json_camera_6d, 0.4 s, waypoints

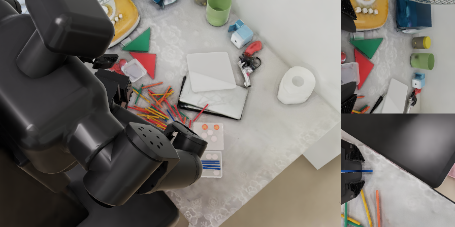R -161 3 1373, -2 36 93, 29 -89 35, 4. L -183 -215 1335, 69 -19 70, 54 77 -33, 82. Camera 1307, 0 -36 -93
{"right": {"position": [-0.161, 0.003, 1.373], "rotation": [-0.956, -0.280, 0.084, 0.292, -0.891, 0.349], "gripper": 0.004}, "left": {"position": [-0.183, -0.215, 1.335], "rotation": [0.476, -0.606, -0.638, 0.542, 0.773, -0.330], "gripper": 0.082}}

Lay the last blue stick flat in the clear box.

{"right": {"position": [-0.112, 0.010, 1.323], "rotation": [-0.964, -0.265, 0.008, 0.251, -0.905, 0.344], "gripper": 0.000}, "left": {"position": [-0.183, -0.215, 1.335], "rotation": [0.476, -0.606, -0.638, 0.542, 0.773, -0.330], "gripper": 0.082}}
